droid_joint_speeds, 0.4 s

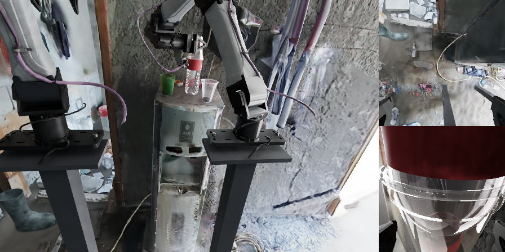R joints 29 126 99 -48 87 -107, 468 -163 221, 49 -87 -4, 87 49 -4, 89. L joints 14 76 90 -79 6 10, 276 278 305, 45 0 -89, 3 -100 1, 90. Camera -415 -1 286, 88 -16 -46, -14 -99 7

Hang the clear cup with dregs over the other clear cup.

[0.00, 0.00, 0.00, 0.02, 0.00, -0.01, 0.00, 0.00, 0.00, 0.00, 0.00, 0.00, 0.00, 0.00]
